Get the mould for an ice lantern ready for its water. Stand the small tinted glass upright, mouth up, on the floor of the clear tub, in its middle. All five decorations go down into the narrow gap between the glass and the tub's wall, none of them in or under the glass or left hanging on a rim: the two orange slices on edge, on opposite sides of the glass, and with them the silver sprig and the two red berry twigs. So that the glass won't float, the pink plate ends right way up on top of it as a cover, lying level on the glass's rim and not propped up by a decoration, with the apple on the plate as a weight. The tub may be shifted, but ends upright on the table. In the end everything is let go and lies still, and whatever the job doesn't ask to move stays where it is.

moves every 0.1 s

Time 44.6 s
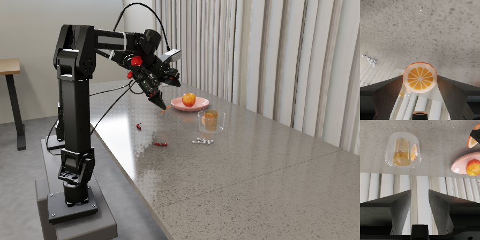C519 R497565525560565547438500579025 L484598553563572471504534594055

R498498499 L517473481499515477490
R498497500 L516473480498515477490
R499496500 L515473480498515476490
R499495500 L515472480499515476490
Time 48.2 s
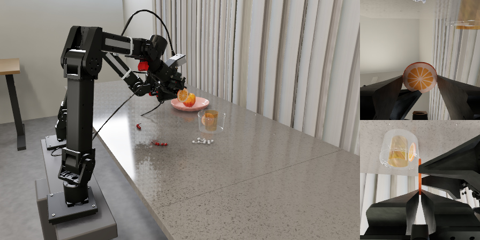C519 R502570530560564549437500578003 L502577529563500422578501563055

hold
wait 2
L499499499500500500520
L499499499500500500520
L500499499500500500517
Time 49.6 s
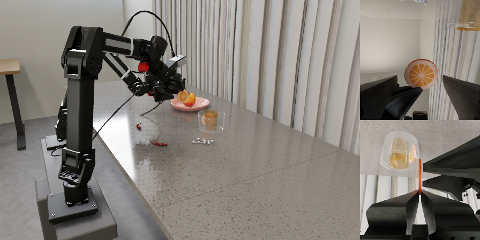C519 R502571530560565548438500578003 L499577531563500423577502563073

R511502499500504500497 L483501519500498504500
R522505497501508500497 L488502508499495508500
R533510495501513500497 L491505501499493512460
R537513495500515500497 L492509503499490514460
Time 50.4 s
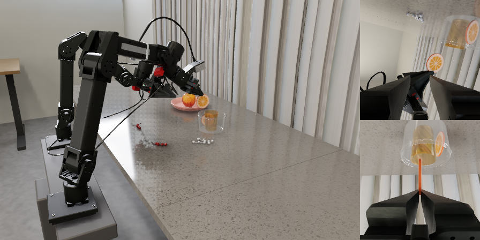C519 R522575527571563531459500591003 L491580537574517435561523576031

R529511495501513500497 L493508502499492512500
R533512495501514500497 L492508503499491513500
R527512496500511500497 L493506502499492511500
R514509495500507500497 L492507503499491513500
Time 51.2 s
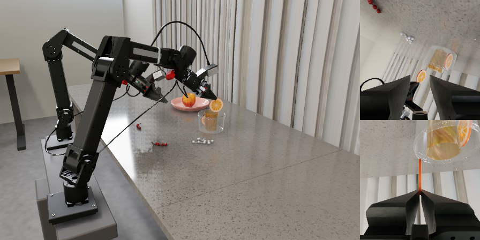C519 R533578525576561521474500597003 L484586539577545455527542587031

R500504501 L488509505498487518500
R500503501 L488508505498487518500
L488508505499487518500
L487509505499487518500
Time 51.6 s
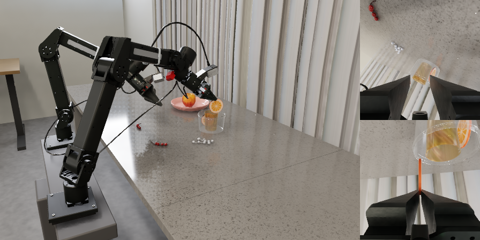C519 R533579525576561520475499597003 L479589541570562466502547588031

L486508504498487518500
L487508505498486518500
L487508505498487518500
L487509505499487518500
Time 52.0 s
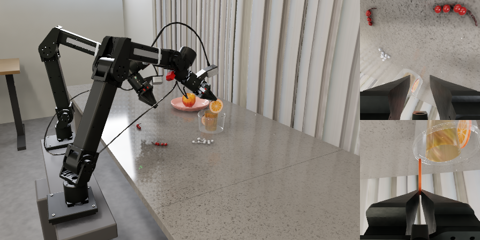C519 R533579525576561520475499597003 L474592542559577475477546586031

L486510504499487518500
L486509504499487518500
L486509505498486519500
L486510505498486519500
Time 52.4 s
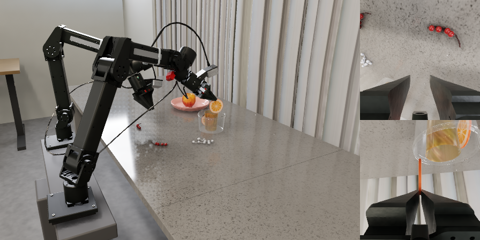C519 R533579525576562520475499597003 L469596544543588482453539579031

L485510504499487519500
L485509504499487518500
L485509505499487518500
L485509505499486519500
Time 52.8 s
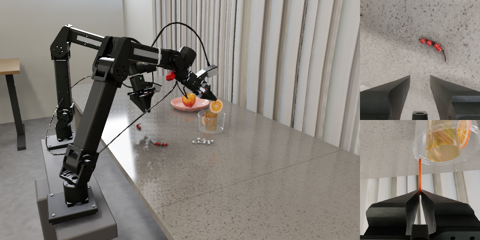C519 R533579525576562520475499597003 L464599545524596485433527569031

L484509504499486519500
L485508504499488518500
L487507503499490515500
L489506503500491512500
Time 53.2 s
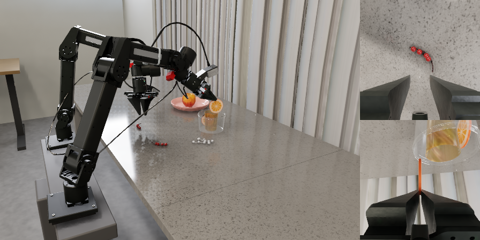C519 R533579525576562520475499597003 L460602546506599485420513558031

L493503503500494508500
L494503503500495507500
L493503503500495508500
L491504503500494510500
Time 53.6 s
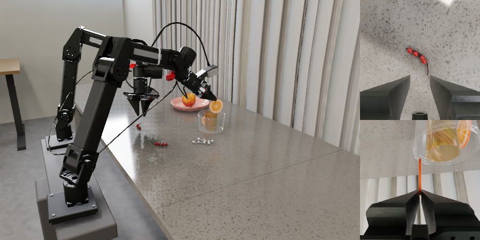C519 R533579525576562520475499597003 L458603546498599485415507552031

L490504504500493511500
L493503503500495507500
L496501502501498503500
L498500502
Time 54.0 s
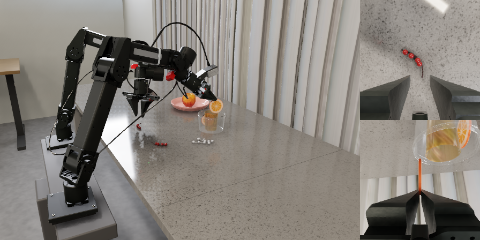C519 R533579525576562520475499597003 L457604547493598484412501548031

L498500502
L498500502
L498500501
hold
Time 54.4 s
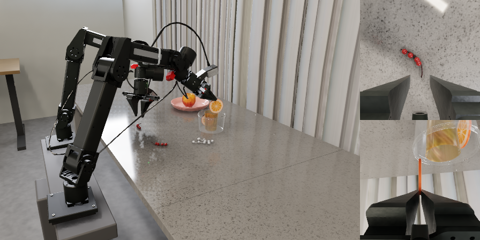C519 R533579525576562520475499597003 L457604547492599485412501548031

hold
hold
hold
R498499499 L500514500
R497498499 L500529500
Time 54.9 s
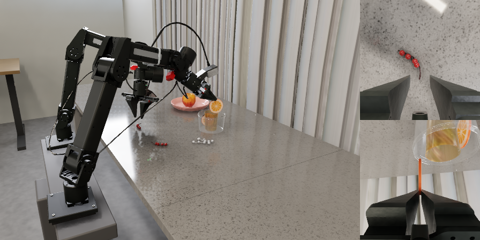C519 R533579525576562520475500597003 L455607547491598485412499548031

R497498499 L502523501
R498510499 L504514501
R499519498 L504508501
R499519499 L502508500
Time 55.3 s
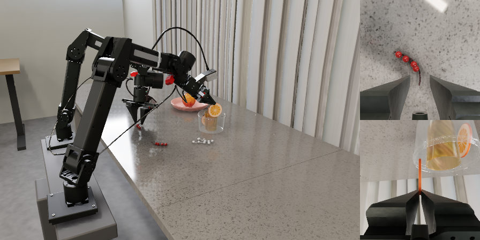C519 R532584525576562520475500597003 L456612547492599485412500548031

R500514500 L502505500
R500514501 L501503500
R500514500 L501502500
R500512500 L501502500
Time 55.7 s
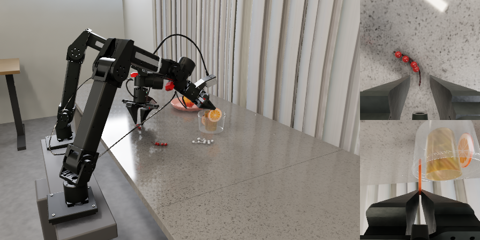C519 R532588525576561520475499597003 L456612547492599485412500548031

R500510500 L501502500
R500509499 L501502500
R500509499
R500509499
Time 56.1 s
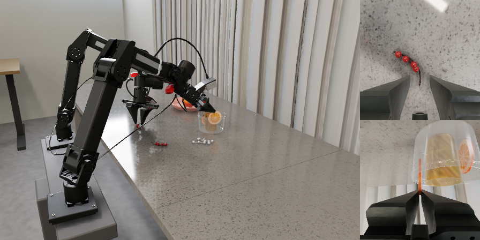C519 R532591525576561521475499597003 L456612547492599485412500548031

R500509499
R500506499
R500503499
R500502499 L500501500500500501469
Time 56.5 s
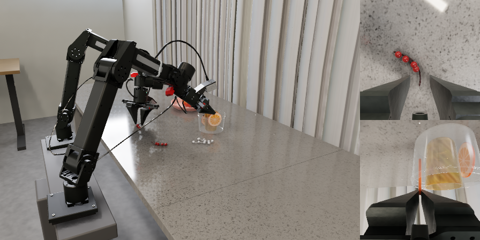C519 R532593525576561521475499597003 L456612547491598485412500548024

R500502499 L500501500500500501469
L500502500500500501483
hold
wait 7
R499501500499500501514 L501495500
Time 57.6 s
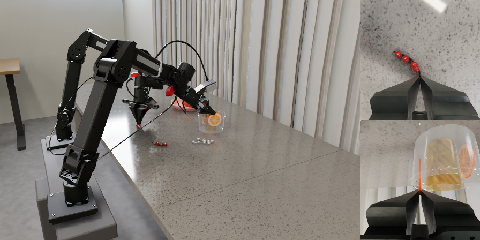C519 R532593525576561520475499597004 L456612547490598485412499548002

R499500500499500501507 L501489500
L502488500503503497499
R501496501 L502489499505506494499
R501486501 L504488499509510491499
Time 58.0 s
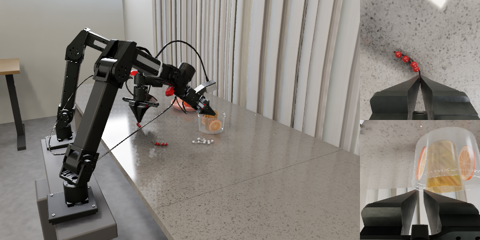C519 R532593525576562520475500597010 L456610547493599490415500552002

R500477501 L507487501511513489499
R497481500497496500526 L509486501513514488499
R495488498494492500526 L508486502513514488499
R493493498490487501515 L508486502513514487499
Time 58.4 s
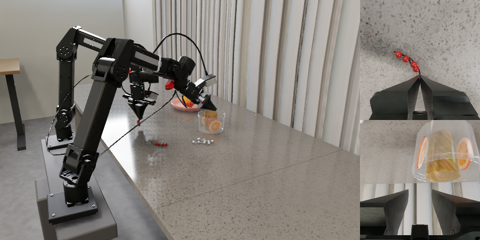C519 R531588525574563521469505595034 L458606546506600505425501566002

R491493498487485502500 L509486502512514487499
R490493496485484502500 L510485501512514487499
R490492496485483501500 L510485501513514487499
R490493496486482501500 L510484501513514487499
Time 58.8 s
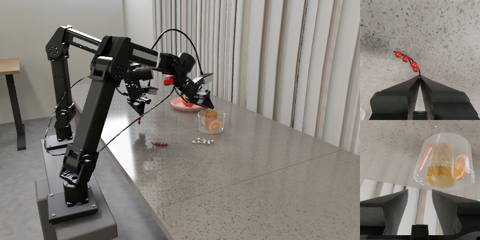C519 R528586524568569523451520585035 L460603546522596517437500578002

R490494495486482501500 L511484501513514487499
R490496495486483501500 L511484501513514487499
R490498495485483501500 L511483501513514487499
R491499494485483501500 L511483501513514486499
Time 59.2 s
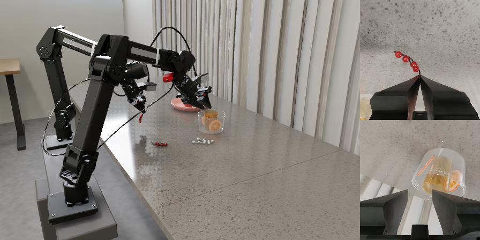C519 R525587522562575524435533568035 L462599547538589527452495587002

R491500493486483501500 L511482500513514486499
R492501493486483501500 L511482499513514486499
R493502493486482502500 L511481499513514486499
R494503493486482502500 L511481499513514486499
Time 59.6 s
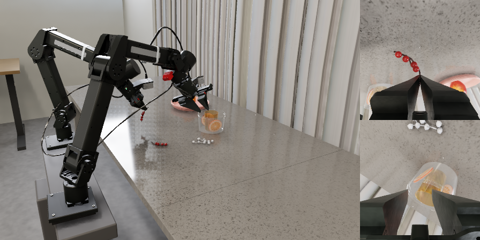C519 R522588519556580522422542547035 L464596546555577532466486593002

R494504493486483502500 L512480499513514486499
R494506494485483502500 L512479499513514486499
R494508495485482502500 L511479499513514486499
R495509494485482502500 L511479498513515486499
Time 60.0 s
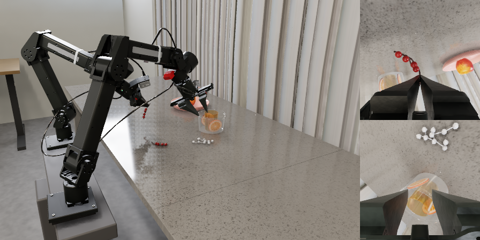C519 R521590516550585517414547521035 L466592546570564532480475595002

R495509494486482502500 L511479497513515486499
R496508494486483502500 L511478497512515485499
R496508495486483502500 L511477497512515485499
R496508494485483503500 L511477496512515485499
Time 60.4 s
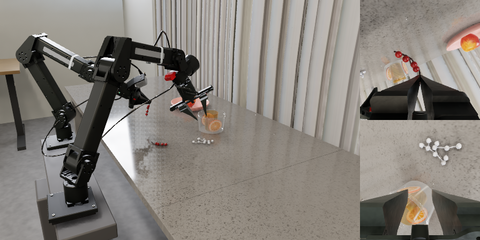C519 R520593514546588512412546495035 L469588546583549527492463592002

R496509494485483503500 L510477496513515485499
R496509493485483503500 L509476496513515485499
R496509492485483502500 L509476496513516485499
R497508492485483502500 L509475495513516485499
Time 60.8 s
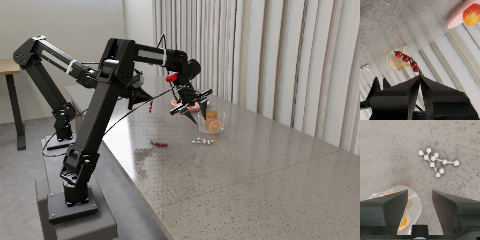C519 R519597512542591504414541469035 L472585546593533518501449586002

R497508493485482502500 L508476494513516485499
R497509493485482502500 L508476494513516485499
R497509493485483502500 L507477494513515485499
R497505495490489502500 L505481495509511489499
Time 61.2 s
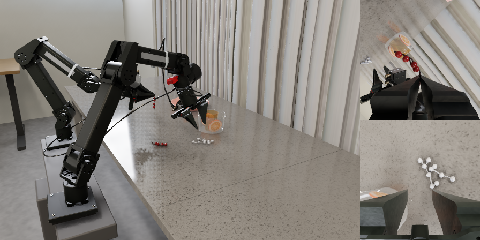C519 R519600509540592496422532447035 L474580546598519506507437578002

R496504496491490502500 L502485496505506493499
R496505496491489502500 L501489497502503496499
R496506496490489502500 L500491498501502497499
R495506495490488502500 L500491498500501497499
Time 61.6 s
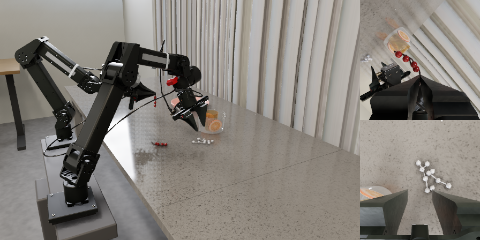C519 R518602508540591492429525435035 L474579545599516503508435576002

R495506495489488502500 L500491498500501497499
R495505495490489502500 L500493498
R496504497493493502500 L501495498
R497502498496496502500 L501497499
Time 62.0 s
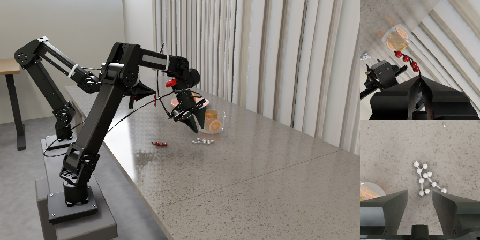C519 R518603507540591487436518426035 L474577545599514503507435576002

R497501499498498502500 L500498500
R497500499
R497500499
R497500499
